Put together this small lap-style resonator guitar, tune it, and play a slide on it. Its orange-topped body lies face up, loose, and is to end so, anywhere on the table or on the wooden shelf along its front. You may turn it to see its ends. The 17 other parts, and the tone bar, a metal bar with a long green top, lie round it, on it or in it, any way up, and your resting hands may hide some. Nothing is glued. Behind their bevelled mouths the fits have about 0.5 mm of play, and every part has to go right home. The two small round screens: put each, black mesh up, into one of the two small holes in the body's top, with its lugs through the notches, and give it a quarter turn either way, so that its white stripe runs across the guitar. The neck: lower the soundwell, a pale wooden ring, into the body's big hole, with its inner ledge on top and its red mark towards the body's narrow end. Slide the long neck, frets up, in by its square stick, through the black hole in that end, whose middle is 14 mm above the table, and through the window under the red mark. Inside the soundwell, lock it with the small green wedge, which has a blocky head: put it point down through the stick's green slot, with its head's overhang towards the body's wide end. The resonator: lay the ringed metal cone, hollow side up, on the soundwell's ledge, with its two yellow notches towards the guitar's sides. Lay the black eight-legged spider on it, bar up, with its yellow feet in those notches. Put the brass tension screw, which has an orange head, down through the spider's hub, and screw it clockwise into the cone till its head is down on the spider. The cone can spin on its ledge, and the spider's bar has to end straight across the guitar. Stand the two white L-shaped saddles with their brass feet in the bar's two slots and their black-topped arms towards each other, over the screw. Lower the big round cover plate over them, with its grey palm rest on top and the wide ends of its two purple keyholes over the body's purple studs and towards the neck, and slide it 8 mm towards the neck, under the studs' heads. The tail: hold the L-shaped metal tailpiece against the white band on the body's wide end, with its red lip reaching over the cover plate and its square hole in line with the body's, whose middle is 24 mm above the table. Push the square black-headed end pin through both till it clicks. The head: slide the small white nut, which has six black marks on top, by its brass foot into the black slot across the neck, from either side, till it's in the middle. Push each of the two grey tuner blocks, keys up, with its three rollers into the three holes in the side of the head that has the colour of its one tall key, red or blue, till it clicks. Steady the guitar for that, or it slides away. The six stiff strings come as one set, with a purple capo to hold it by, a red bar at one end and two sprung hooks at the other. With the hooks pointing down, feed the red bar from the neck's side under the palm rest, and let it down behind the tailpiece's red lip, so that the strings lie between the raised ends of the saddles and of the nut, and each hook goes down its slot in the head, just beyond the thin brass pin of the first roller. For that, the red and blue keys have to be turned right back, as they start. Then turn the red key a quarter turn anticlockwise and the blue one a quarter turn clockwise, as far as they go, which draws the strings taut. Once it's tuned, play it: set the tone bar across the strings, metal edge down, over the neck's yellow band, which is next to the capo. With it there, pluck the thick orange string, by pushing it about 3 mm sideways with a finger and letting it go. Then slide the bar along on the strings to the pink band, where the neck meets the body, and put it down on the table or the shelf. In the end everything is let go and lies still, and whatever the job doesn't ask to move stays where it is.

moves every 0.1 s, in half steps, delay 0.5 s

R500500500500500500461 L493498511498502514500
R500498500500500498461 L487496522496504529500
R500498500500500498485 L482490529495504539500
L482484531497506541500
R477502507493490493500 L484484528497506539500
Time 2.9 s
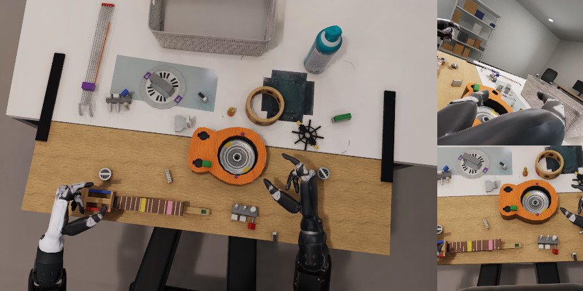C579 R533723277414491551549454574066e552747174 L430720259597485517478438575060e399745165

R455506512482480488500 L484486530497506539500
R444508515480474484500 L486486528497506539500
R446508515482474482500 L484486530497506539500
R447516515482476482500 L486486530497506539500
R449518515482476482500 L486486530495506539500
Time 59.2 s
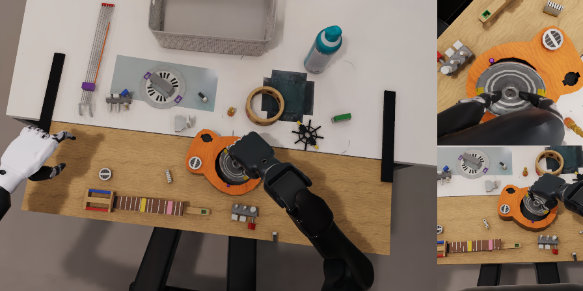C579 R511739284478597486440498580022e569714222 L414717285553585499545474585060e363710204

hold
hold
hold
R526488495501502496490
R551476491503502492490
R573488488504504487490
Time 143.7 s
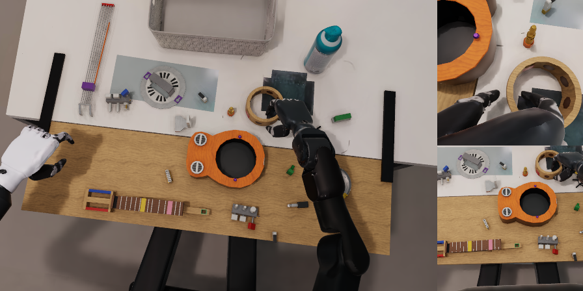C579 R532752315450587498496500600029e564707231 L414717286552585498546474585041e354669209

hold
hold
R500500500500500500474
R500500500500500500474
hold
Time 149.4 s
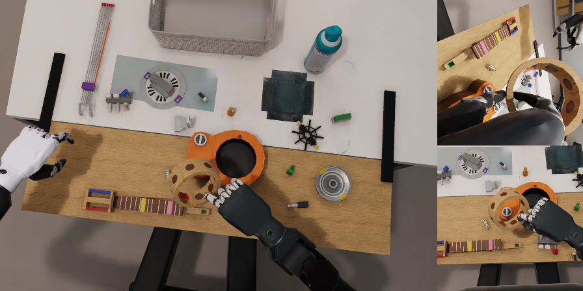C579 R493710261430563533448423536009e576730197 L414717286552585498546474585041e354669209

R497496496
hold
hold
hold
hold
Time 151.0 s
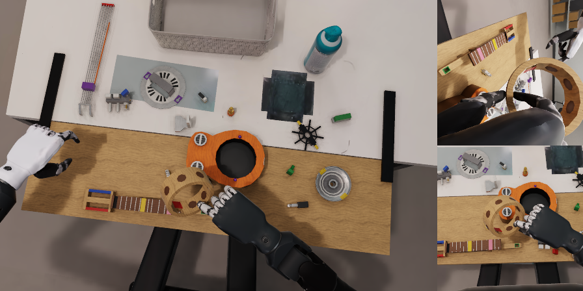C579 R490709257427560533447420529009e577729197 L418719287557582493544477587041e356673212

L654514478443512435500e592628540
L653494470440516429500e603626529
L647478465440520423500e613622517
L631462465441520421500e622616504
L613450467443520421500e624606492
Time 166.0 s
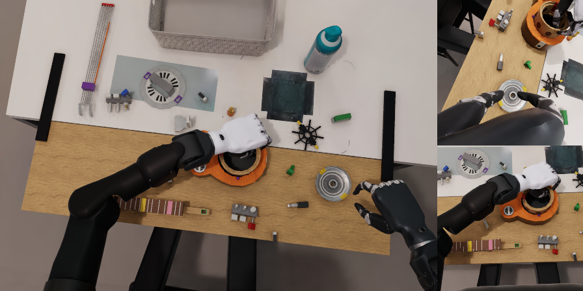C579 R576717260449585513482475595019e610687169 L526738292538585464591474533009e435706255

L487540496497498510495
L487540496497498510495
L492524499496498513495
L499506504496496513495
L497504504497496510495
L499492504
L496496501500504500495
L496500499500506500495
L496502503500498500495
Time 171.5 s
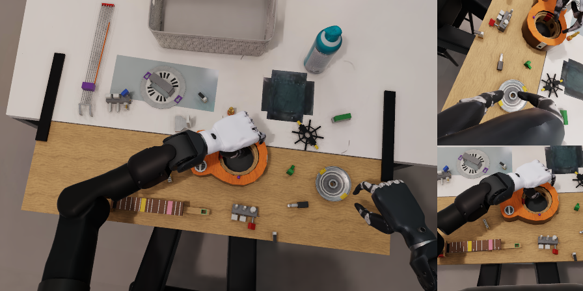C579 R576717260449585513482475595019e610687169 L519735292537586465589478540044e428706255

L438504476498480498500e456550455
L429502467495478495500
L447508481496484499500
L449506480498486498500e483558446
L440502476497482496500e489574429
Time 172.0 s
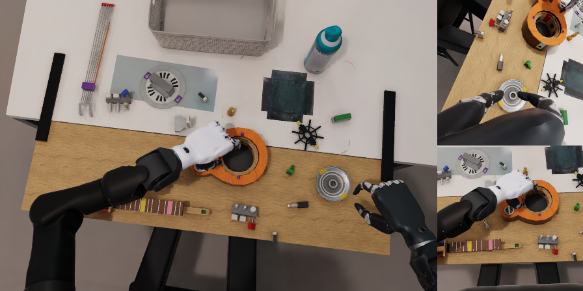C579 R576717260449585513482475595019e610687169 L505734286542585468582479553045e413711250

L433504464493480493500
L456508473493486495500
L452506476496484497500e494546442
L438502476497480496500e495550432
L431502467495478495500
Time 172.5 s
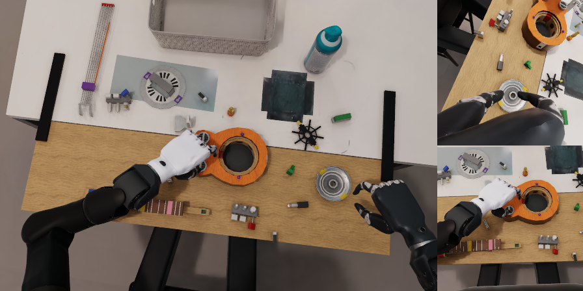C579 R576717260449585513482475595019e610687169 L491733282546585474574480564045e406721240

L454506476496486497500
L453504478496484497500e497530448
L438502476498480498500e496532440
L429502469497478496500
L454506476496486499500
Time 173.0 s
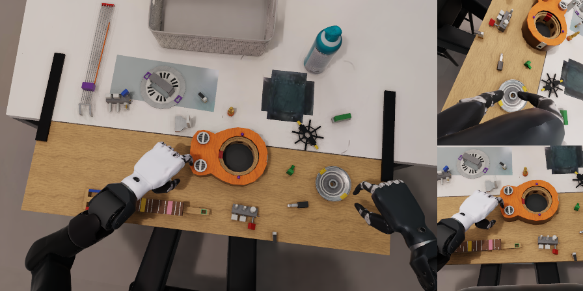C579 R576717260449585513482475595019e610687169 L478733275552583478564480574045e403733225

L449508478496484499500e501522449
L436504476498480498500e504526437
L427506469497476496500
L453508478496484499500
L459522481496484501500
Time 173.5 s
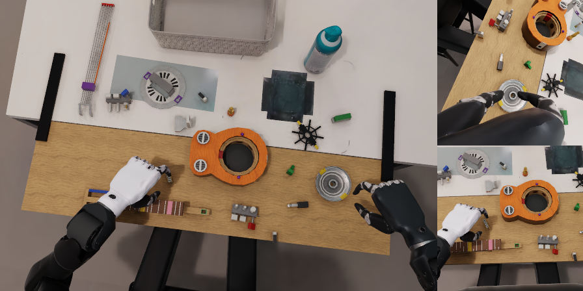C579 R576717260449585513482475595019e610687169 L466734268556581482554481582045e401740212

L458530485496482501500e526526436
L455534482496482499500e535528427
L467530482496484497500
L476522487496488499500
L487520494498492500500
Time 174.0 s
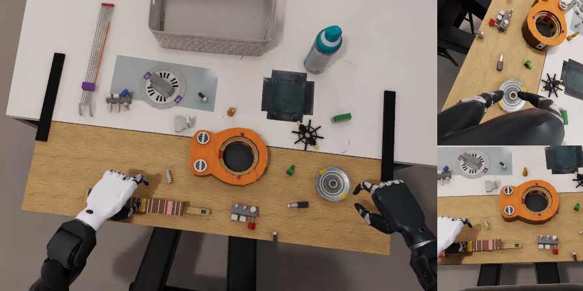C579 R576717260449585513482475595019e610687169 L453735263559580488542482589045e399743200

L494520497498492500500e535514475
L497522496498494500500e543516476
L502520498496494499500
L500520498496494499500
L498518500498494500500
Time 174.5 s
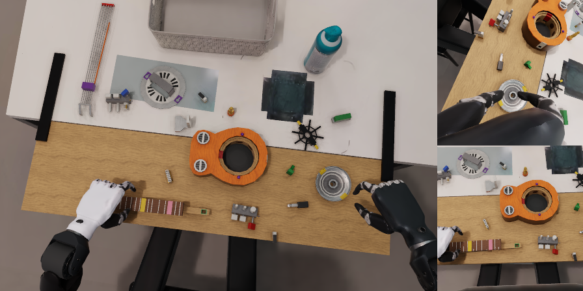C579 R576717260449585513482475595019e610687169 L446741260560580492533485593045e403747189

L498520498498494500500
L498514498e524508487
L500508498e521506493
hold
L498502502
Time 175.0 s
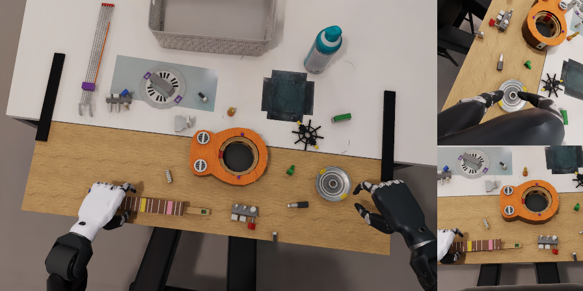C579 R576717260449585513482475595019e610687169 L445744259560580494529486595045e409749185

L496502503
L496502503
hold
hold
hold
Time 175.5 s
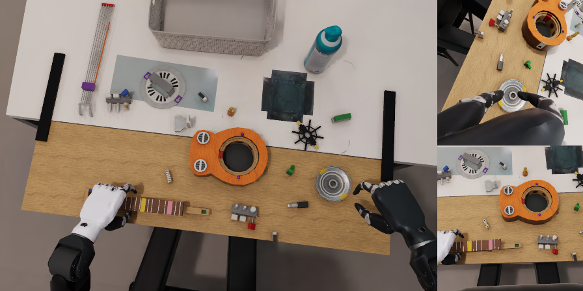C579 R576717260449585513482475595019e610687169 L446746259560580494528486595045e412750183

hold
L506510499
L512516496
L513520494498500500500
L513516494
L512514496
L512514496
L512512496
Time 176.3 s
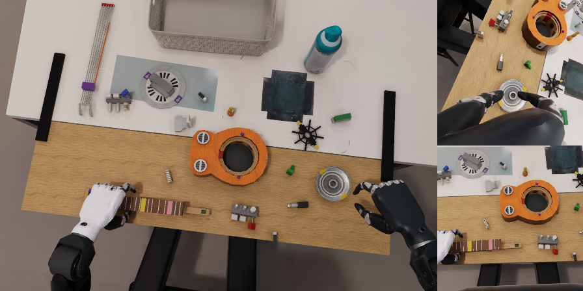C579 R576717260449585513482475595019e610687169 L445747259560580495526486595045e412750182

L510510497e519504493
L508508497e518504496
L506504499
hold
hold
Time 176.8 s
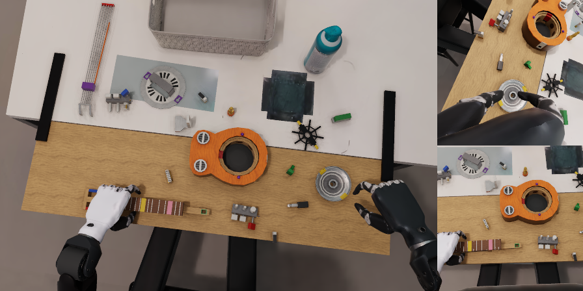C579 R576717260449585513482475595019e610687169 L448751259560580495526487596045e415751180

hold
hold
L500500500500500500460
L500500500500500500460
L500500500500500500472
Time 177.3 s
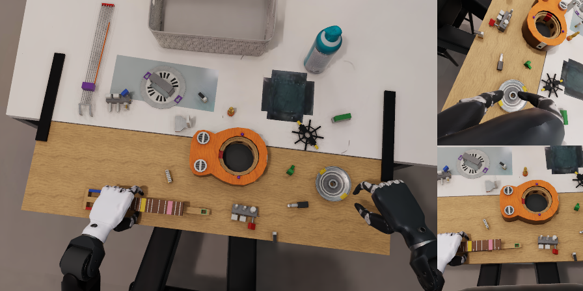C579 R576717260449585513482475595019e610687169 L449752258560580494527487595045e418751179

L500500500500500500472
L500500500500500500472
L500492500
L500484500
L500464500
L498444502
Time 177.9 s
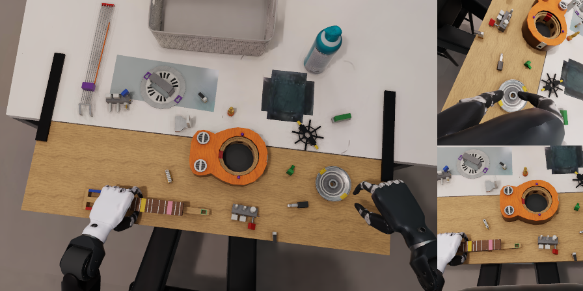C579 R576717260449585513482475595019e610687169 L449752258560580494527487595032e418751179

L501454506
L499476508
L499492504
L498496502
L498496502
hold
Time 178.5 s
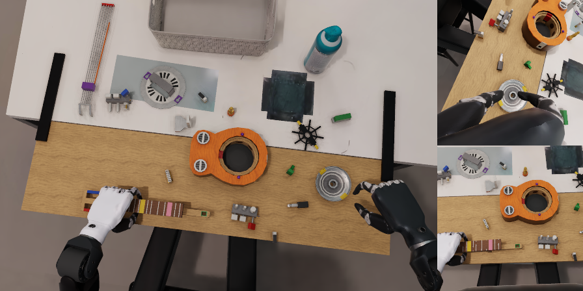C579 R576717260449585513482475595019e610687169 L449747257560580492527489596032e418751183

hold
R475512511502498498521 L495470511506504497490
R451524523503496496521 L490442519511506494490
R445524523504494499512 L487440524514504496490
R441524526504492501500 L477460541508502503490
R439526530506494499500 L471478556503500506490
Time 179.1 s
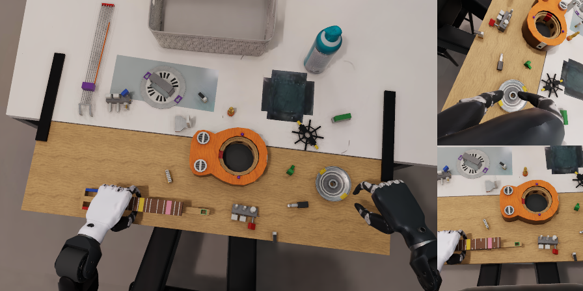C579 R576717260449585513482475595020e609688169 L449745258560580493527488596032e417751185

R429530531504494499500 L463484571501498508490
R446518519502494500500 L474488550
R448518521504494499500 L474492550499498506490e468476547
R447524527506494497500 L471498558495498507490e464472551
R431530531504494499500 L465498571493496509490
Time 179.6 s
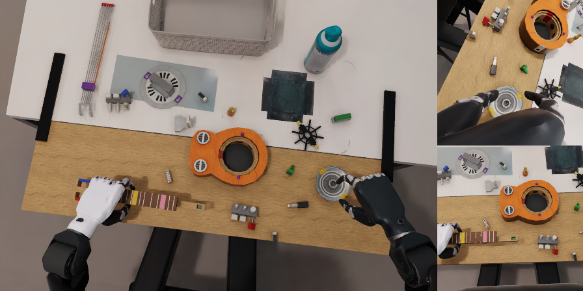C579 R568723265452587514479473594036e607694175 L446736264561579496529482594032e412749194

R446518521 L476494551497498506490
R446518521504494501500 L476500551
R445524527506494497500 L473508558501500504490
R431532531504494499500 L462516567499498506490
R448518521e463542529 L476508546e473478522
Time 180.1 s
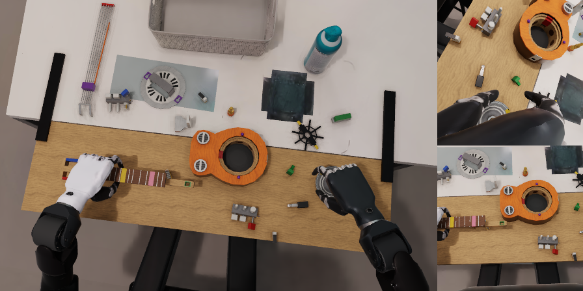C579 R556729271454588515474471592036e603703183 L439735277556582495528486595032e405744206

R452518520502496502500e461542527 L484524532501500504490e479488507
R453522522504496499500 L487542526501500506490
R450526521502494500500 L489552524497498506490
R454520516 L492546517
R467514512502496500500 L498534512
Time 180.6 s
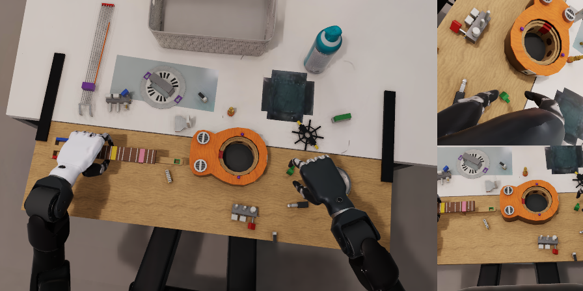C579 R544736277456588516470469590036e596710191 L432737290553584495527488596032e402739214

R477514509 L509522505
R485516508e478524501 L516516502
R489516506e480526499 L520510499
R488516502 L520510499
R490518499 L518508500
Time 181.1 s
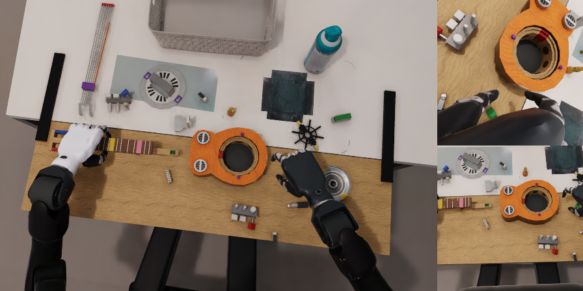C579 R535741281456589516467468589036e589717197 L429745296550586496526489596032e400738214

R492516501502500500500 L516508502
R492516501 L516508502
R492512499 L512506500
R494508499 L508504501
R496502501
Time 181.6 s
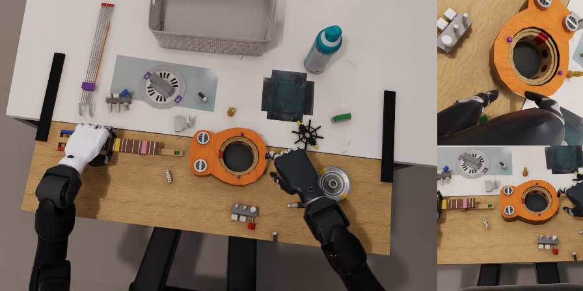C579 R532744283456588517466467588036e585721198 L432748297550587495527490596032e402739214

hold
hold
hold
hold
hold
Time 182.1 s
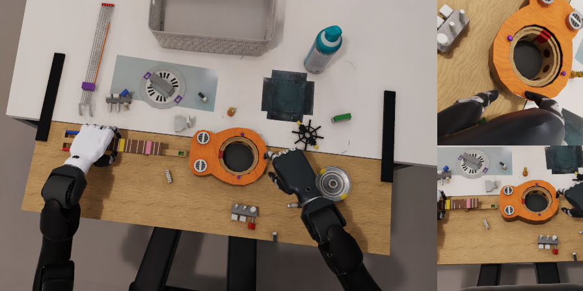C579 R531746283457588517466466588036e584722197 L434749297550586495527490596032e404740214

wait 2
R500508498
R500514498498498500500
R500514498
R500510500
R501514496498500498500
R501522490494500499500
R502528486492500497500
R504534481490500497500
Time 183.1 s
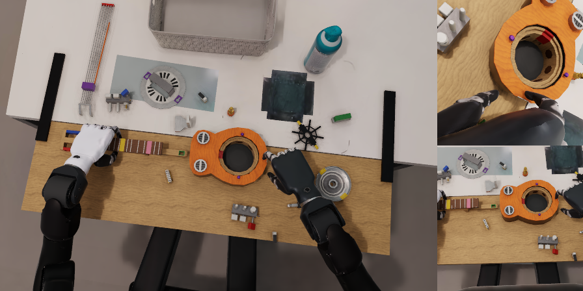C579 R531748283457589517465466588037e584723197 L434749297550586495527490596032e404740214

R503538479487500496500
R503536479487500496500
R503542477485500496500
R505546475483500494500
R504552471481500494500
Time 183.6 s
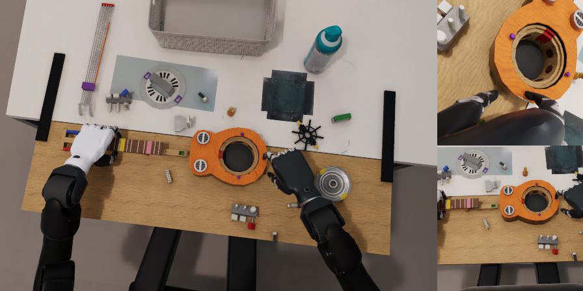C579 R531748283456588517466466587037e584723197 L434749297550586495527490596032e404740214

R506556469481500494500
R506556469481500494500
R506556469481500494500
R506556469481500494500
R504554469481500494500
R506554469481500494500
R506554469481500494500
R506556469481500494500
R506554469481500494500
R506554469481500494500
R506556469481500494500 L504498499500500502490
R506554469481500494500 L510496499502498502490
R506554469481500494500 L514494498
R506556469481500494500 L512496496
R506556469481500494500 L506498497
R506554469481500494500
R506554469481500494500
R506554469481500494500
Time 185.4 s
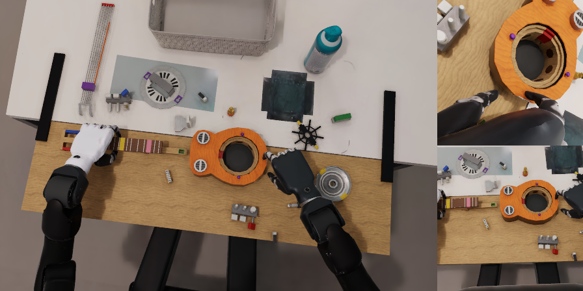C579 R531748283456588517466466587037e584723197 L435749297549587497525489596032e404740214

R506554469481500494500
R506556469481500494500
R506554469481500494500
R504556469481500494500 L504502497504500499490
R506556469481500494500 L508502497506502499490
R506554469481500494500 L514504496502502498490
R506554469481500494500 L514504498496502499490
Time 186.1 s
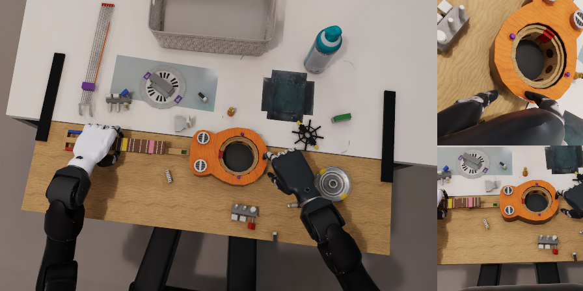C579 R531748283456588517466466587037e584723197 L436748297550587497526488596032e405741214

R506554469481500494500 L516502498492502499490
R506554469481500494500 L516500502492502499490e522500517
R506554469481500494500 L518498502498502500490e523504505
R506556469481500494500 L522500497504502497490
R506554469481500494500 L520500495
R506554471481500494500 L516500496
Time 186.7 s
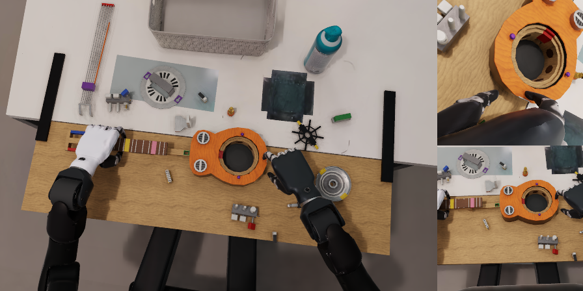C579 R531748283456588517466466587037e584723197 L438748297550586497526488596032e407741214

R506556469481500494500 L510500497
R506556469481500494500 L506500497
R506554469481500494500 L504500497
R504554469481500494500 L504500497
R506554469481500494500 L504500497
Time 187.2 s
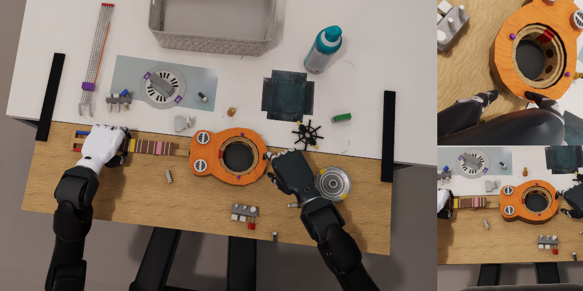C579 R531748283456588517466466587037e584723197 L441749296550586496526489596032e410742215

R506554471481500494500 L504500497
R504554469481500494500
R506554469481500494500
R506556469481500494500
R506556469481500494500
R506554469481500494500 L508500499504500499490
R506554471481500494500 L512500496506500499490
R504554469481500494500 L514500498502500500490
R506554469481500494500 L512502500496500501490
R506556469481500494500 L512500502494500501490
R506554471481500494500 L513498504492500501490
R506554471481500494500 L510498503498500502490
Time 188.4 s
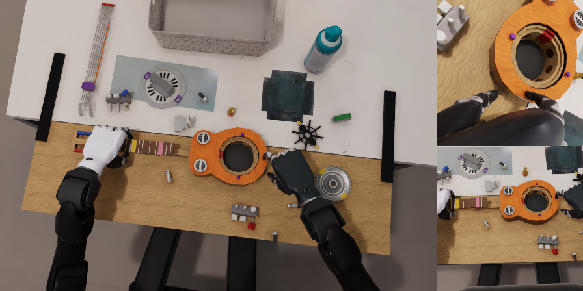C579 R531748283456588517466466587037e584723197 L442749296550586497526488596032e411743214

R506554469481500494500 L510498501504500501490e522508495
R506554469481500494500 L510502499508500499490e524512487
R506556469481500494500 L510502497508500499490
R506554471481500494500 L510502499502500500490
R506554471481500494500 L510502501496500501490
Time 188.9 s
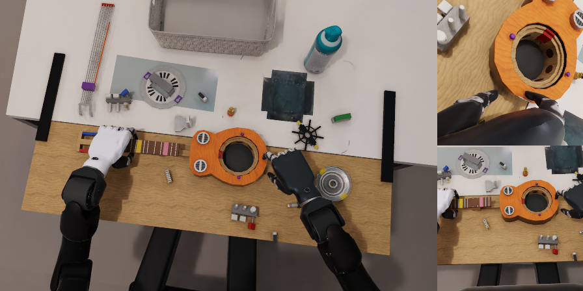C579 R531748283456588517466466587037e584723197 L446748296551586495526490596032e413743215

R506554471481500494500 L510500503
R506554469481500494500 L508500503
R506554469481500494500
R506554471481500494500
R506554471481500494500
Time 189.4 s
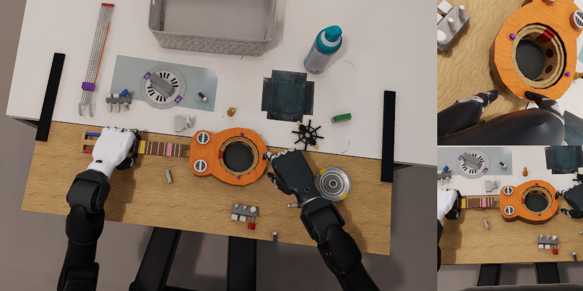C579 R531748283456588517466466587037e584723197 L448748295551586498526487596032e417744213

R506556469481500494500
R506554469481500494500
R506554471481500494500
R506554471481500494500
R506554469481500494500
R506554469481500494500 L506502497502500502490
R506556471481500494500 L511502494504498501490
R506556471481500494500 L515502494500500500490
R506554469481500494500 L520502497496502499490
R504554469481500494500 L514500500494500501490
R506556471481500494500 L514498500492500501490e524498513
R506554471481500494500 L512500498498500500490e524502501
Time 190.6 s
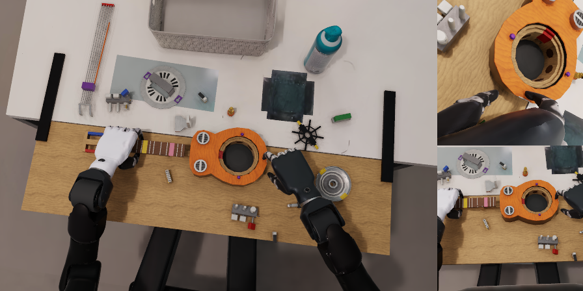C579 R531748283456588517466466587037e584723197 L449748295550586497526487596032e418744214

R506554469481500494500 L512500498504500497490
R506556469481500494500 L509502495508500499490
R506556471481500494500 L507500495508500499490
R506554471481500494500 L510500497502500500490
R506554469481500494500 L514502498496500501490
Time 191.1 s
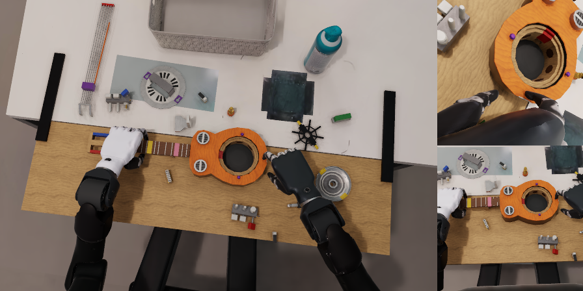C579 R531748283456588517466466587037e584723197 L453749295550587495526490596032e421744215

R506556469481500494500 L512502498
R506554471481500494500 L506498499
R506554471481500494500
R506554471481500494500
R506554469481500494500
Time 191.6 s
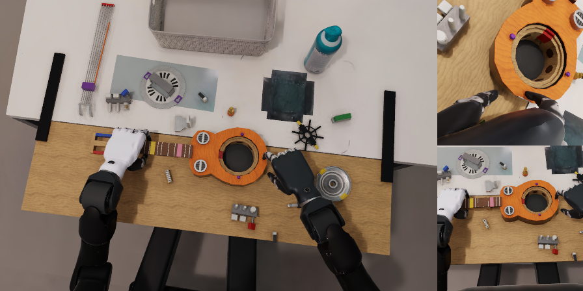C579 R531748283456588517466466587037e584723197 L455749295550587498526487596032e424745214

R506554471481500494500
R506554471481500494500
R506556471481500494500
R506554471481500494500 L506500499504500499490
R504554469481500494500 L514500496506500499490
R506554469481500494500 L518500498502502500490
R506554471481500494500 L518500500496502499490
R506554471481500494500 L520502501494502499490e528496511
R506556469481500494500 L520500501492502499490e530496512
R506554469481500494500 L518500500498500500490
R506554471481500494500 L518500498504500499490
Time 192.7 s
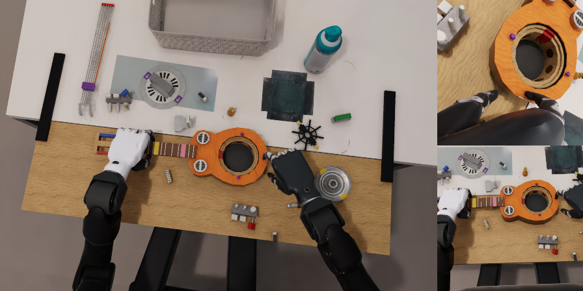C579 R531748283456588517466466587037e584723197 L457748295550587498526487596032e426745214

R506554471481500494500 L518502496508502499490
R506556469481500494500 L514500496508500499490
R506554471481500494500 L516500496504502499490
R506554471481500494500 L520502495498502498490
R506554471481500494500 L524502497496504499490
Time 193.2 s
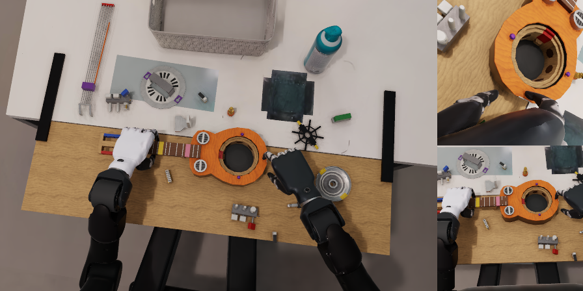C579 R531748283456588517466466587037e584723197 L460748295550586495526490596032e430745215

R504554471481500494500 L526500497496504499490
R506554471481500494500 L520500497e520498501
R506554471481500494500 L514500498e516500498
R506554469481500494500 L514500498
R504554469481500494500 L514500498
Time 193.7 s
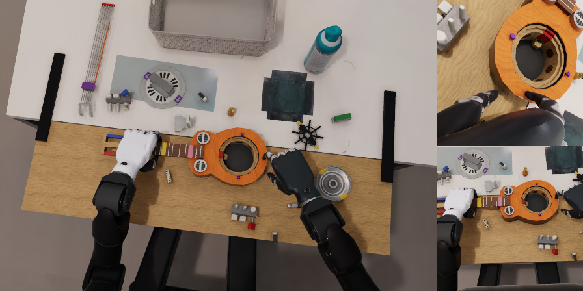C579 R531748283456588517466466587037e584723197 L462748294550587498526487596032e432746213

R506556471481500494500 L514500498
R506554471481500494500 L514500498
R504554469481500494500 L514500498
R506554469481500494500 L514500498
R506554471481500494500 L508500499
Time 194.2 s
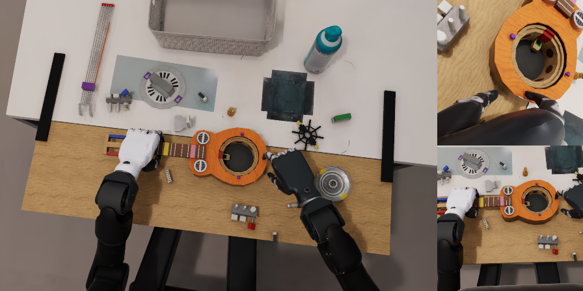C579 R531748283456588517466466587037e584723197 L463748294550586497526489596032e434746214

R506554471481500494500 L502502502500502500490
R506556469481500494500
R506554471481500494500 L500500502
R506554471481500494500 L496500503500500500490
R506554471481500494500 L496500503
R504554471481500494500 L496502503
R506554471481500494500 L496502503
R506554469481500494500
R504554471481500494500
R506556471481500494500
R506556471481500494500
R506554469481500494500
R506554471481500494500 L498500500500500502517
R506554471481500494500 L500500500500500500517
R506554471481500494500 L500500500502498500514
R506556469481500494500
R504554471481500494500
R506554471481500494500
R506554471481500494500
R504554471481500494500 L498492500
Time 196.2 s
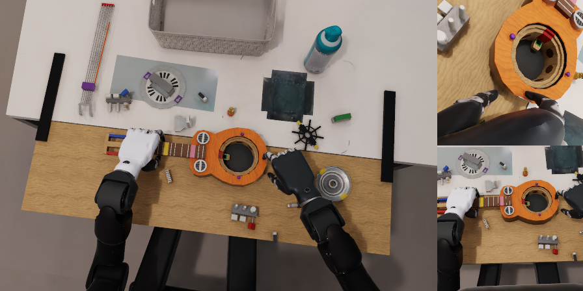C579 R531748283456588517466466587037e584723197 L463748294550586496526489596039e434745214

R506554471481500494500 L496484501
R506554471481500494500 L490468501
R506554471481500494500 L486454504
R504554471481500494500 L489462506
R504554471481500494500 L495480505
R506554471481500494500 L498496502
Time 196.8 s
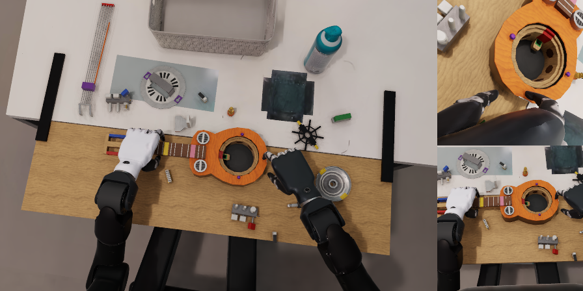C579 R531748283456588517466466587038e584723197 L463748294550586497526488596040e434745214

R506554471481500494500
R504554471481500494500
R504554471481500494500
R506554471481500494500
R506554471481500494500
